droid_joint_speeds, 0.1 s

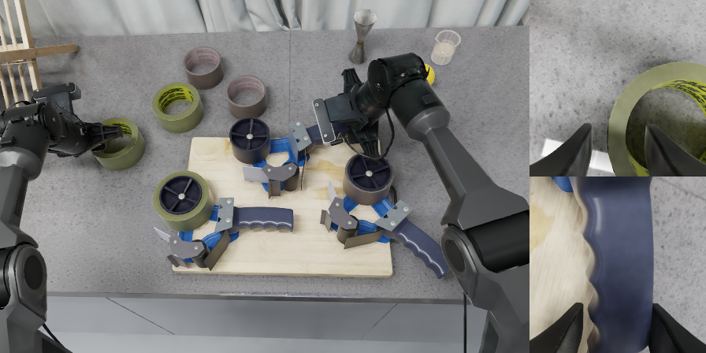R joints 18 117 -109 6 67 -88, 457 -116 59, 28 19 -94, 92 23 32, 41. L joints 12 103 -82 -2 48 1, 435 384 47, 43 9 -90, 20 -98 0, 35. Camera -3 -19 722, 47 7 -88, 3 -100 -7

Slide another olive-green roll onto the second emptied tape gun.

[0.00, 0.00, 0.00, 0.00, 0.00, 0.00, 0.75, 0.01, 0.00, 0.01, -0.04, -0.04, 0.03, 1.00]
